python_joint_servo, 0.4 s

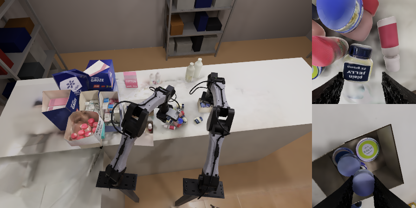R joints -4 140 130 -74 7 13, 498 -288 63, 10 -12 -99, -32 -94 8, 29. L joints -29 134 112 -66 11 85, 389 -15 31, -6 -18 -98, -91 42 -2, 59. Camera -150 14 967, 57 4 -82, 8 -100 1
right.servo_j([-0.078, 2.443, 2.277, -1.290, 0.118, 0.224])
right.gripper.move(0.029)
left.servo_j([-0.500, 2.332, 1.951, -1.154, 0.186, 1.490])
left.gripper.move(0.059)

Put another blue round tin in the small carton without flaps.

right.servo_j([-0.079, 2.473, 2.294, -1.281, 0.095, 0.216])
right.gripper.move(0.041)
left.servo_j([-0.507, 2.381, 1.987, -1.149, 0.190, 1.477])
left.gripper.move(0.038)
